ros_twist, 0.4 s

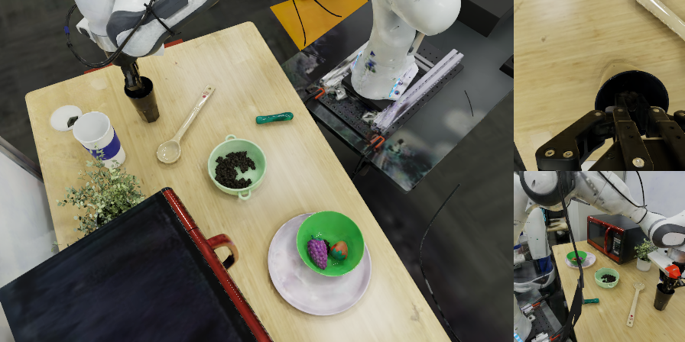R 582 -366 131, -2 1 -100, 49 87 0, 17. Camera 795 338 940, -30 -34 -89, -74 68 -1

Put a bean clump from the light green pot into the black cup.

twist: {linear: {x: 0.000, y: -0.001, z: -0.028}, angular: {x: 0.00, y: 0.00, z: 0.00}}
gripper: {position: 0.000}
